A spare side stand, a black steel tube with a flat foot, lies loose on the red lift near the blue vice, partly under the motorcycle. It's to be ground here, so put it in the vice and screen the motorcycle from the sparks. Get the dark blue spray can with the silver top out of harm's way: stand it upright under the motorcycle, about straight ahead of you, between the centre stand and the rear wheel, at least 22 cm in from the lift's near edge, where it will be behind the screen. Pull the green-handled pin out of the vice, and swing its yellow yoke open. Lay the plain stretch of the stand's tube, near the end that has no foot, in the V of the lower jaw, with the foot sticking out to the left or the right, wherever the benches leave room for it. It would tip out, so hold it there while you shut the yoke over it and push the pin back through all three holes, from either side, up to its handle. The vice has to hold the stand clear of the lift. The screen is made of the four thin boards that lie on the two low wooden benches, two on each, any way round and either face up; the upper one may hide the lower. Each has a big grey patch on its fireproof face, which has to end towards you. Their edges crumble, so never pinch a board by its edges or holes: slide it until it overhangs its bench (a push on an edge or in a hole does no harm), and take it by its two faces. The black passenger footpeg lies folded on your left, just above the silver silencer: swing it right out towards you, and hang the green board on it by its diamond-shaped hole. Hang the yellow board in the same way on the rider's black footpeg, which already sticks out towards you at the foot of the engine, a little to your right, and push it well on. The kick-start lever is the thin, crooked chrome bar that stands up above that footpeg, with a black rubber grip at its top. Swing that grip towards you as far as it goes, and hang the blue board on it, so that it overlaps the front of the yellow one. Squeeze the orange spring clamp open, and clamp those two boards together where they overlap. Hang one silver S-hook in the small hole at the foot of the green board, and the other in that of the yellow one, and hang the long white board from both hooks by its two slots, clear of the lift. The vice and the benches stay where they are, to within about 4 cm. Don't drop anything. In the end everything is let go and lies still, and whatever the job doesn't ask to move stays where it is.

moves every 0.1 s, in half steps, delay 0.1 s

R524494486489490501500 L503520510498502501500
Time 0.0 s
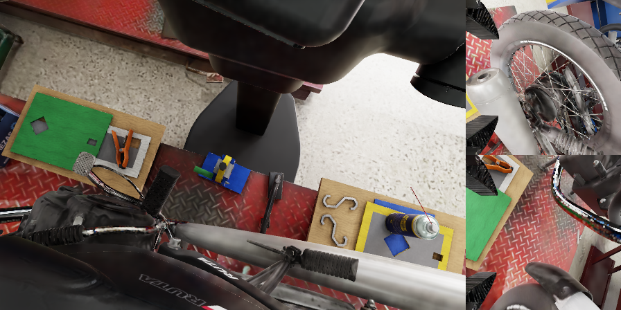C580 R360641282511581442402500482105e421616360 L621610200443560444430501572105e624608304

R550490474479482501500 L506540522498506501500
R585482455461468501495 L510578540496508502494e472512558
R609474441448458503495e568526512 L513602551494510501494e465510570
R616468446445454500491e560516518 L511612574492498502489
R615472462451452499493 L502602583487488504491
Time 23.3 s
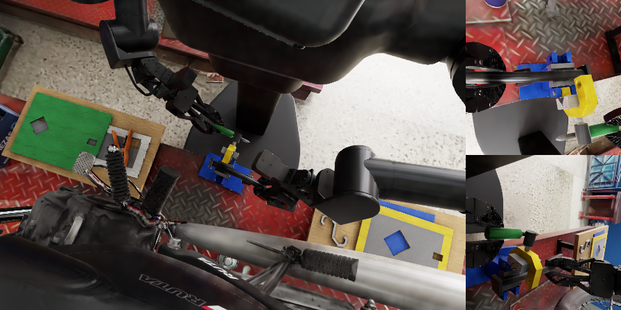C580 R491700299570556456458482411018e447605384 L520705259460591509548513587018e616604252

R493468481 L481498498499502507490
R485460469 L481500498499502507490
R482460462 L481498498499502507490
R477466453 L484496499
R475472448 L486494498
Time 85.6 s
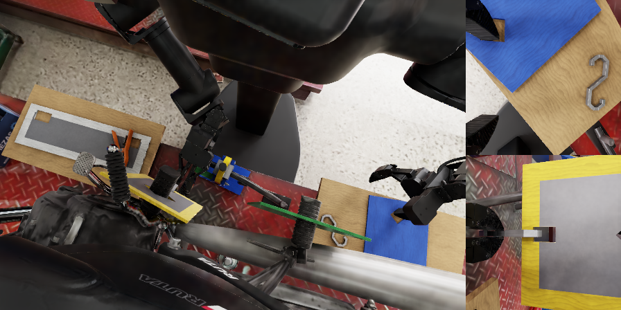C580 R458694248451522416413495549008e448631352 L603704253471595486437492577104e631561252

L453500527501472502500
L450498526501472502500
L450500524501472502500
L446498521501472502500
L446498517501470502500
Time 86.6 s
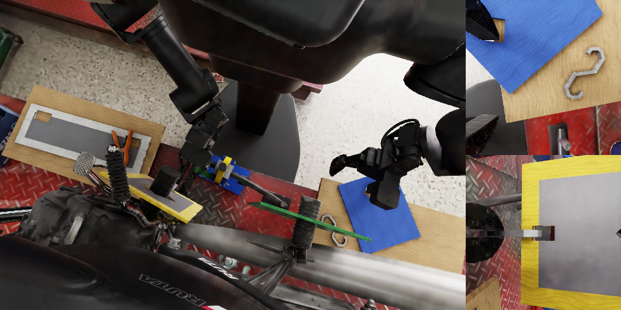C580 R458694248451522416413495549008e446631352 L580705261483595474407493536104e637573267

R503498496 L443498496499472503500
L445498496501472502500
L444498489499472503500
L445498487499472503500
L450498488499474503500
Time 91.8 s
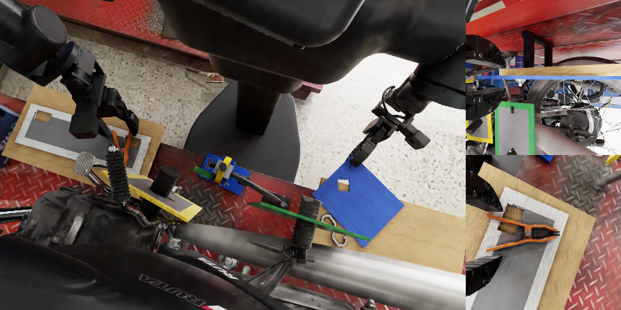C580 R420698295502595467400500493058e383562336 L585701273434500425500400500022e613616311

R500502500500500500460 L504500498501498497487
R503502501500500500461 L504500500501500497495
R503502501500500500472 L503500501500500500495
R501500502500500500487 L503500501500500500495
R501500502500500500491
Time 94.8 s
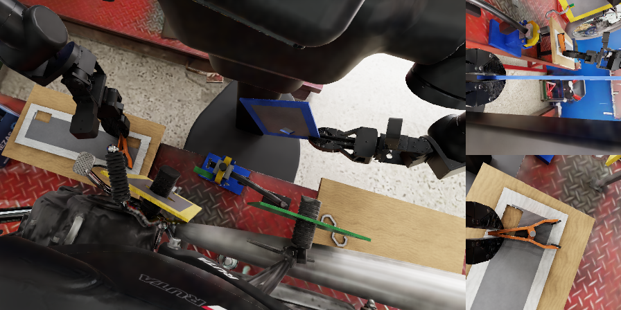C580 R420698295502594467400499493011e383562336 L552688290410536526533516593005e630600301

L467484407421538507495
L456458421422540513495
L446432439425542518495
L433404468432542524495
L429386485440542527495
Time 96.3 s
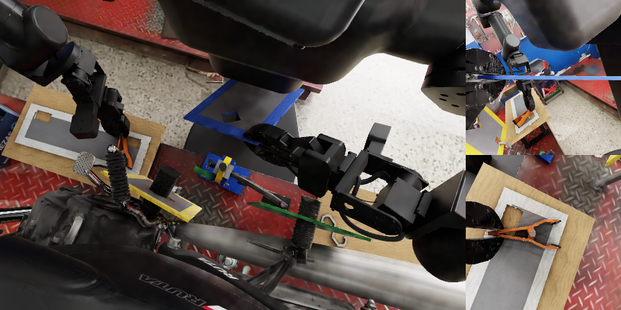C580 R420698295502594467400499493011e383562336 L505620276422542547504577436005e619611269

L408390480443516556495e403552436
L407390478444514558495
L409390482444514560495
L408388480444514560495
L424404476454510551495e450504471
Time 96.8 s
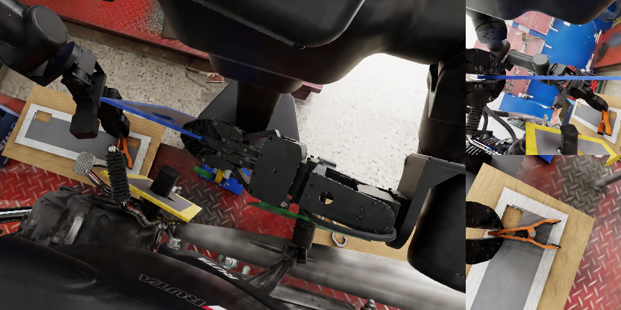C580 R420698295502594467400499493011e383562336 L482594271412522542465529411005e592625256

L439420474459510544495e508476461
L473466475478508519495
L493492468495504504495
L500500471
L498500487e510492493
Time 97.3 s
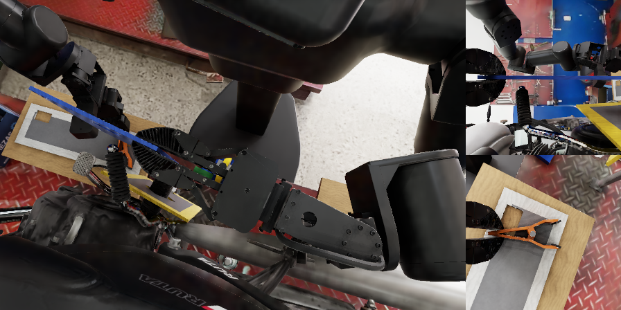C580 R420698295502594467400499493011e383562336 L472581262410510543457500410005e588624251

Le505494493
hold
hold
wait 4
R497474499 L504502489
R497446499 L507504479
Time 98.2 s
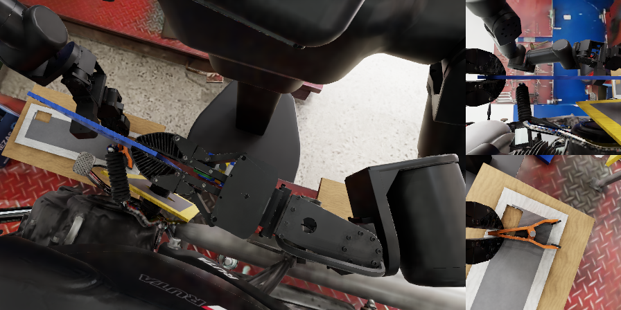C580 R420697295502594467400500494011e384556333 L472581262410510543456500410005e589623250

R483404488496480506491 L507506472
R473378482492464511491 L505506473
R466364481492456511491 L507506472502494499495
R467362491494454512491 L509506472502490499495
R469362510503456510491 L509510473500486500495e534494515
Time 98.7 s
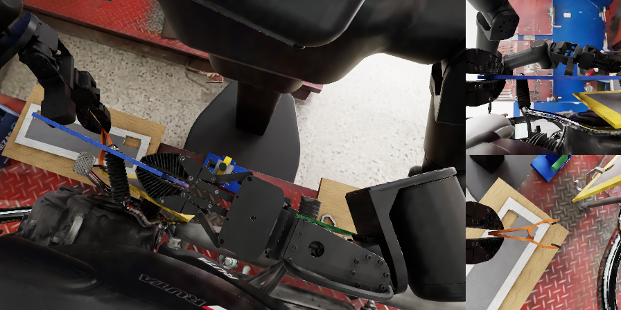C580 R417671292507593464405495468011e391530317 L474582256409510541459500409005e592622251

R478364528511458508491 L511512477500482500495e539494521
R486368549519462507491 L508508489499490498495
R495374563526468503491e662384491 L504502500
R499376567529468504491e671406505
R498376561527466505491
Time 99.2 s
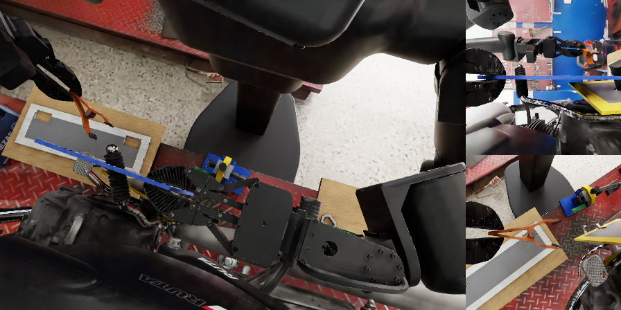C580 R417635306518598487425505434011e426496312 L475583252406510533466500406005e597621253

R498388505519458507491
R495400452511452510491e602472704
R496438376489456510491e526496647
R492480344476464509491
R497506360480472505491
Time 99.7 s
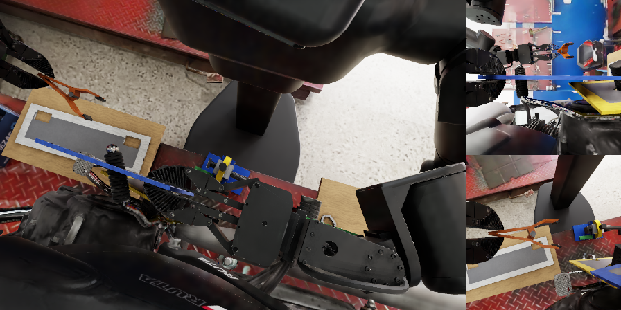C580 R416617293514599498451505413010e445488331 L475583252406510533466500406005e598621253

R497510377484478503491e418518491 Le513492498
R497508410490484503491e422522513 Le513492498
R502502430489488501491
R500498462494494501491
R498498486
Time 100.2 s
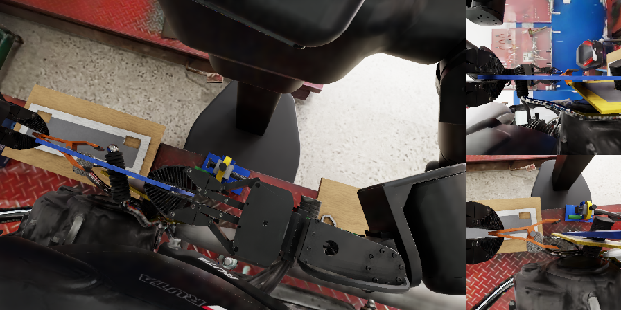C580 R416619273513599491462497408010e432491330 L476583252406511533466500406005e599620253

R497498495
R498498496
R498498496
R498498496
R500498496
R500498496
Re495502507
Re495502507
hold
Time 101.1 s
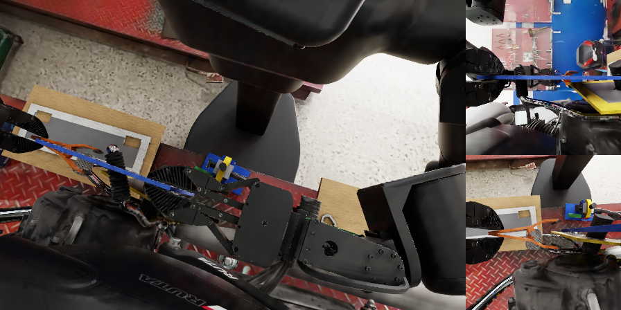C580 R416619273513599491462497408010e431491329 L475583252406511533466500406005e599620253

hold
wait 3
R509504496498498496491
R518508491497498493491
R530512488495500489491
R533512486496500487491e461518512
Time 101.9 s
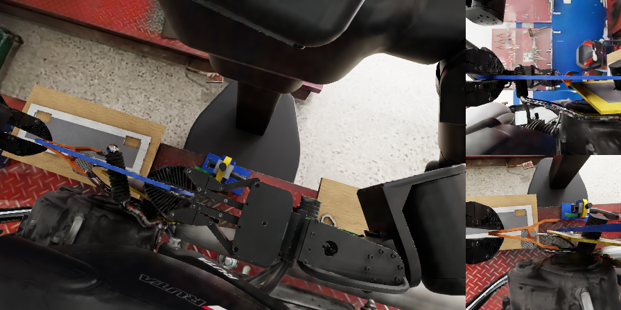C580 R418620271516598489462496407010e429492330 L475583252406511533466500406005e599620253

R536512487495500485491e460520513
R536512483493500486491
R529510486494500487491
R524510491497500488491
R513506494497500495540
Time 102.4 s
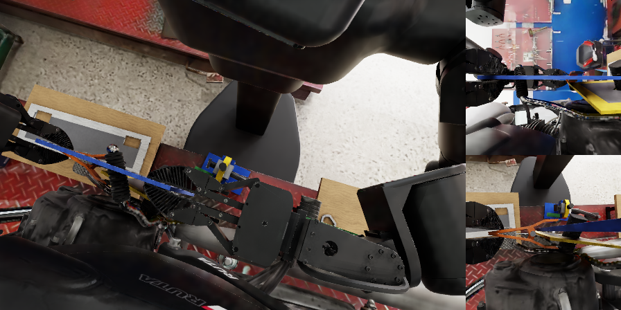C580 R426623268528595485462496407010e421496331 L475583252406511533466500406005e599620253

R503502496500500500540
R500500500500500500540
R498500501500500500533
R498500501500502500522
R498500501500502500513
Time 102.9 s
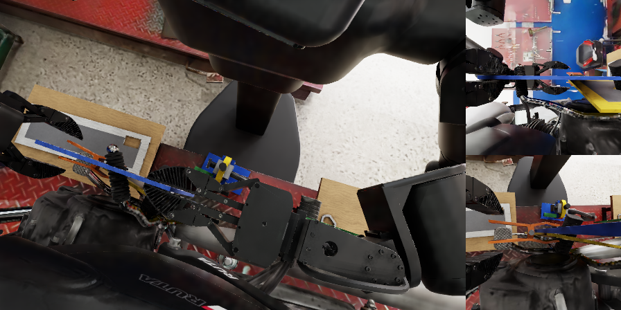C580 R427623267529594484463496407062e420496331 L475584252406511533467500406005e599620253

R498500501500500500505
hold
hold
hold
hold
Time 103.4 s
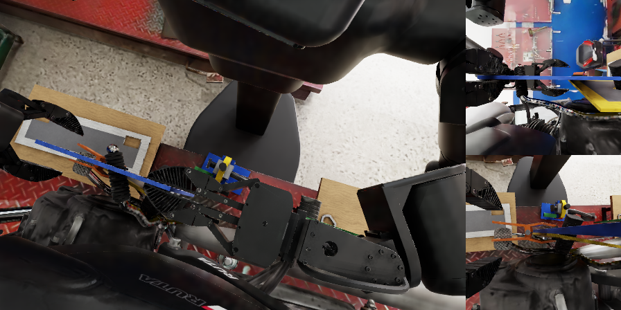C580 R428623268529594484463496407070e420496331 L475584252406511533467500406005e599620253

hold
hold
hold
hold
hold
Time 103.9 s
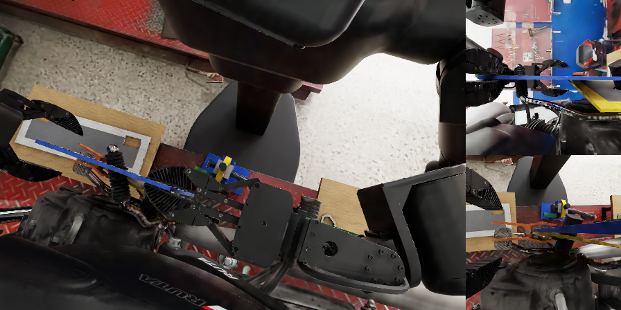C580 R427623268529594484462496407070e420496331 L475584252406511533466500406005e599620253

hold
hold
hold
hold
hold
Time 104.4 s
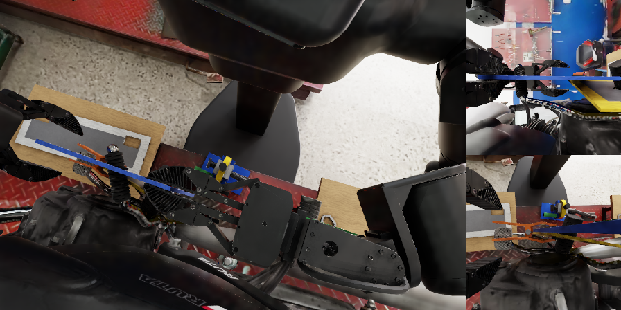C580 R427623268529594484462496407070e420496331 L475584252406511533466500406005e599620253

hold
hold
hold
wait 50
R493480503 L500500500500500500521
R484458508 L500500500500500500521
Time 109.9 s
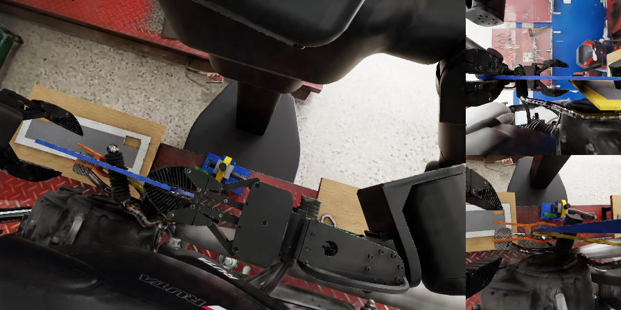C580 R427622268529594485463497407070e421496332 L476583252406511533466500406006e600619253

R462480527496518511500 L524498491500500500517
R446514550493536519500 L549496481500500500507
R448552576495548522508 L576502473509492496500
R446574581494554525508e506506535 L592508474518486491500
R451592574494556516513e453528518 L605526478536474483500e603454599
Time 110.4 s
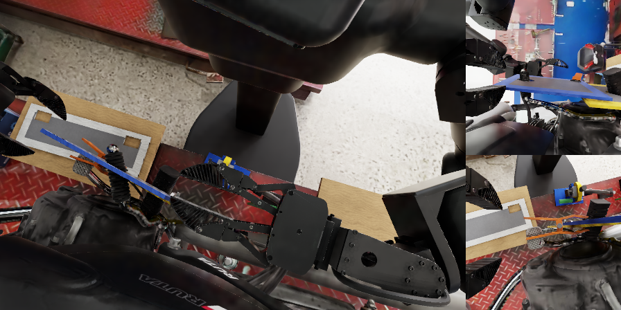C580 R414625279509596475441485421074e427495340 L487583250406510533467506406024e608616260

R458600556490558507509 L609540483550464476500e598450621
R460614528487556491514 L614552488557462471506
R464620504485552478510 L614552488557462471506
R457620481483552473515 L614552483557460471507
R459618466481548469511 L617552484557460471505
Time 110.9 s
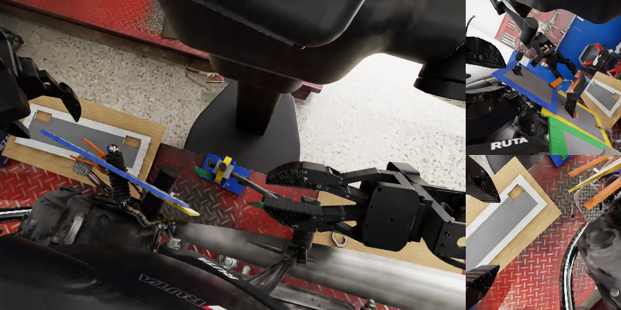C580 R402651285496593463410480460092e404513342 L514592250403519514498553415029e626606289

R458618463488546475511 L617564484552456470507
R454618464495546480507 L617574484549454468505
R455616462502546486500 L611586487546450467508e507412616
R451616463506546490500 L608598486541446465506e496408613
R458602463507540492500 L608606488537444462510
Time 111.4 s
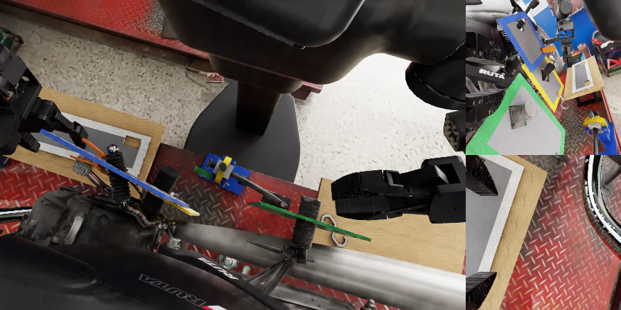C580 R389684276494592460400497507105e386548343 L544612247412546487548578459038e630588317

R462592467508536494500 L607606491535444463508
R469564473506526495500 L596610487531448463509
R481544478503518496500 L586616481528450462506
R489518486502510499500 L566622475521456461505
R501506493 L551626471517462461500
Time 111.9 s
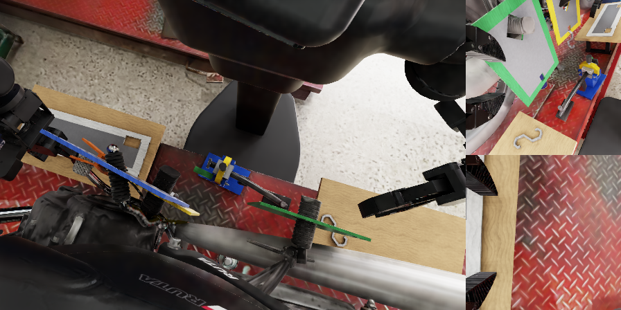C580 R383699272490594467404500527105e384567340 L566638241442575469578562504048e628575330

R499498494 L531626463512470461500
R502500495 L521626457508472461500
R502500495 L511626455507474463500
R502500495 L507626454507476463500
R500500496 L507618454506478466500
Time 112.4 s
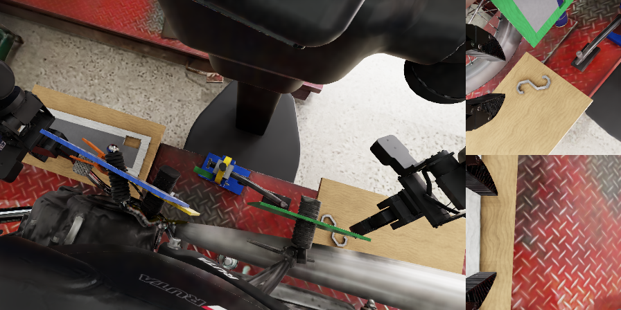C580 R382699271490594468404499528105e384568340 L576671230484592465590528533050e631585319

R503500496 L506610457505480469500
L504580467502486477500
L499554474501490484500
L501526484500494491500
L500508491
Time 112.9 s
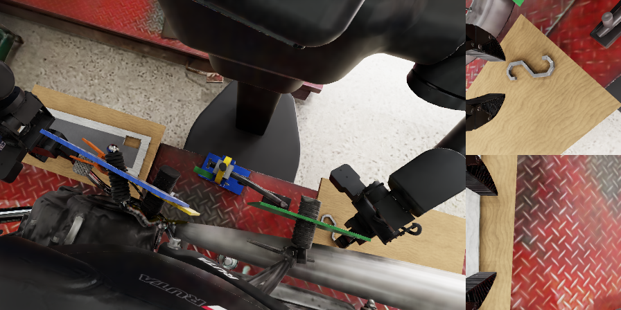C580 R382699271490594468404499528105e384568340 L578692223510594468588507546050e627604303

L505500496
L506500495
L505500497
L505498497
L505498496
L505498496
L505500496
L505500496
L505500496
L505500497
L505500497
L504498498
L504498498
R500512500 L499512489
R500524500 L496526482
R497528504 L495532480
R496524506 L494532483
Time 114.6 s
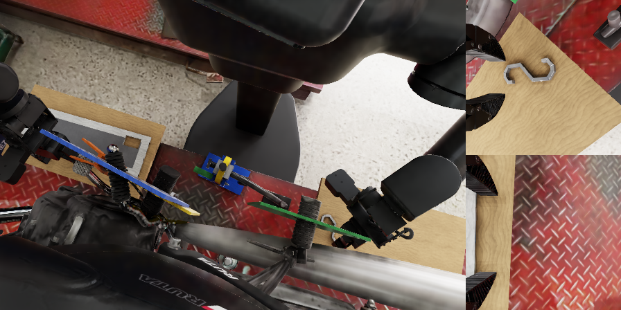C580 R383702270490594467404500528105e384570339 L577695220510594467588506547050e625607302

R496520506 L497526490
R498516505 L500520496
R502510519 L504510498
R507506532 L502504499
R509504547 L501500497500502500460
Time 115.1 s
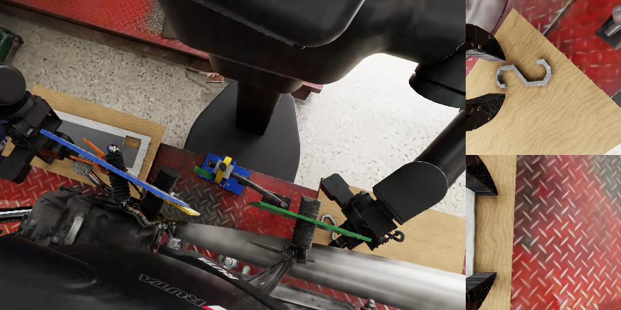C580 R383705271490594466404500528105e385573339 L577700219510594467588507547050e623610300

R512502552 L502500499500502500460
R512504558503502501500 L505498497499500498460
R512504558 L505500497499500498467
R514504557 L504500498499500498467
R512504557504502498500 L504500498499500498467
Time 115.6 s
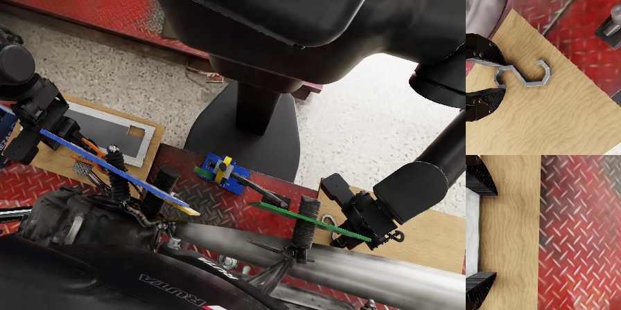C580 R386705282489593466404500529105e384568341 L576700219510594467589507546033e623610300

R512504557 L504500498
R512504558 L504500498
R512504552 L504500498
R510502544503502501500 L504500498
R506502526 L504500498
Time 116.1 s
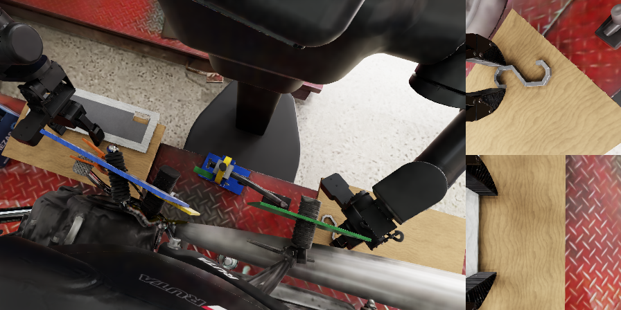C580 R389705292489594467405500531105e385565343 L576700219510594467589507546033e623610300

R503502516
R499500507
R499500507
R499500507
R499500507
R499502507
R499502507
R498502505
R498500505
R498500505
R498502505
R498502505
R496490502 L502474508502498504490
R497480499 L503448516503498505490
R500460500499494503500 L491448518508490531490
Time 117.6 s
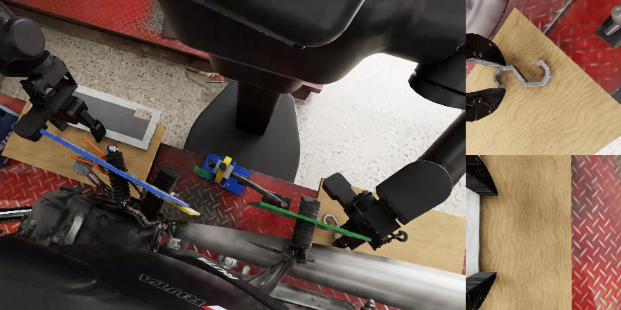C580 R389704294489594467405500531105e385563343 L578697220510594468588507547033e624609301

R505444502499490507500 L479464521518482556490
R526446523497472526492 L487470519521478563490
R549454538495452540492 L487474519521476563490
R572464557498448541485 L473488537521476563490
R565466557498448543489 L459500553521476563490e501490524
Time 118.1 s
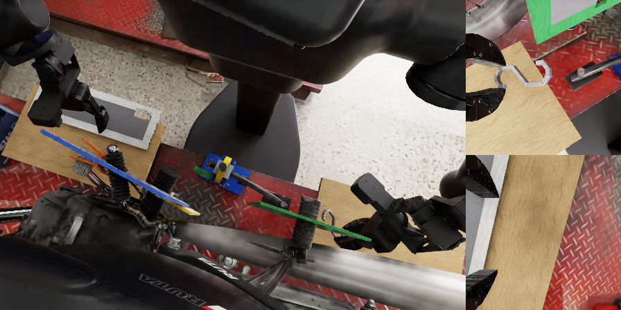C580 R395692297477588459403478506099e385557343 L571689226465592482566538564033e628601307

R568482572493452546481 L438520579523478562490e491502527
R569498584485454547485 L423534594525480561490
R570528613480460545474 L408540604526480563490
R563544627474464543480 L405538594526480563490
R553558630473468546473 L406518554527480565490
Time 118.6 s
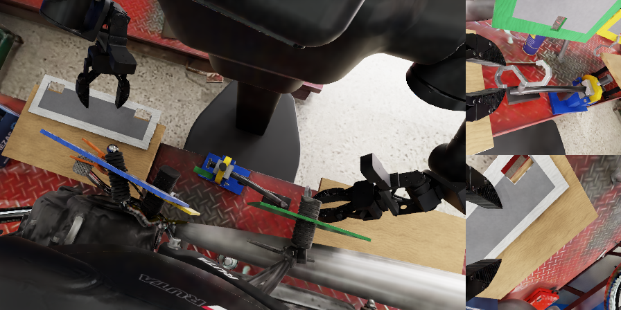C580 R411689318463561430430432478066e392576352 L550695248420558487521549584033e622607310

R541560622471470550481 L409498515527478565490
R510552582470476557481e652590642 L421478469523480562490
R468538568469486570489e691576644 L427468451521482558490
R431526546474498579494e697580605 L445474451513488540490
R407522533480506583500e705596552 L456486472508494525490
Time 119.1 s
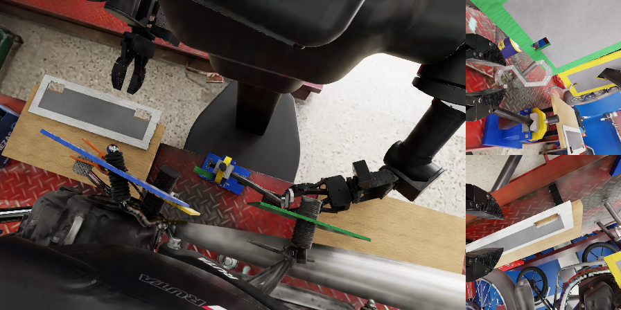C580 R417698328462525411463408490042e415601369 L533691245404518480487534593033e610622301

R415516525487512566500e667590506 L478492486503496512490
R428512521494514547500e636586470 L490494494
R454508520499514525500 L496496497
R466504516501512511500e527522483 L499496498
R488502508 L499496498
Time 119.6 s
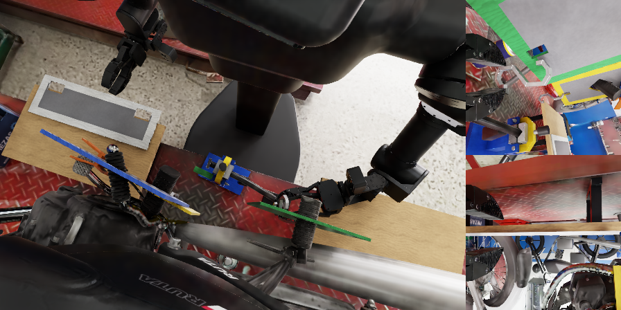C580 R405701330454500411499400500041e445617373 L529690242403512478482530594033e606626297

R495500503 L498496496
L498494496
L496494497
L496494497
L499496498
L499496498
L499494498
L496494497
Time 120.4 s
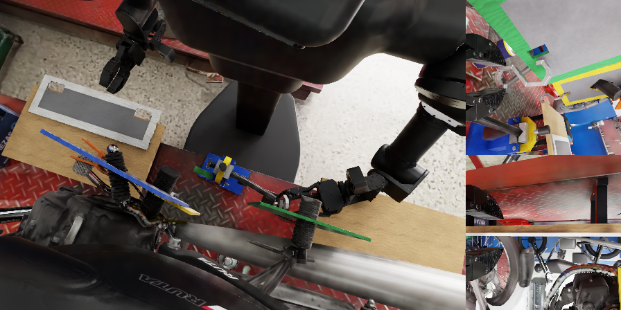C580 R404701331453500412500400500041e445618372 L529690242403512478482530594033e605626297

L496494497
L498494496
L498494496
L499496498
L499496498
R496500491 L495498489497500504490
R490500480 L490500478495500507490
R484498472 L491498471496500506490
R481498469 L494498469
R482496471 L498498472
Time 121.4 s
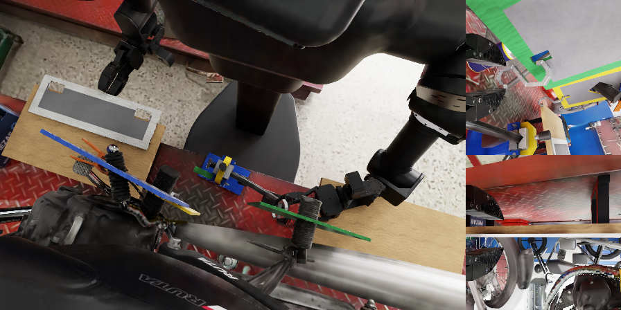C580 R402701327453500412500400500041e445617372 L528691239403509478482531593033e602628293

R484496476 L499498476502500499490
R490498489500500500460 L500504491512502497490
R495498498500500500460 L503508507522506494490
R497498499501500502470 L501510521523506493490
R497498499501500502490e511502499 L501506520522506494490
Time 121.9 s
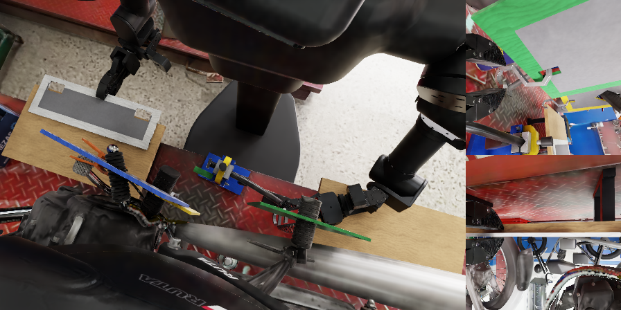C580 R400701323453499412501400501005e444617372 L530693236403516482485520597033e606626292

Re510504497 L497502512512504497490
R497502504 L497496504
R497502504 L496496502
R499502503 L500496500
R499502503 L499496498
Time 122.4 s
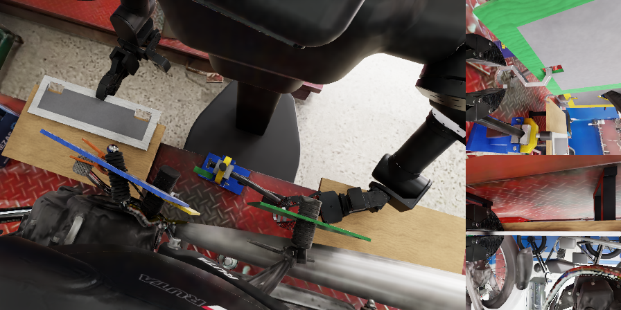C580 R400701323453499412501400500005e445617373 L530694238403519484487515598033e609624293

L499496498
L499496498
L499496498
L499496498
L499496498
L499496498
L497496499
L497496499
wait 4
R502480508 L503502501501508497490
R503460516 L505504502502518495490
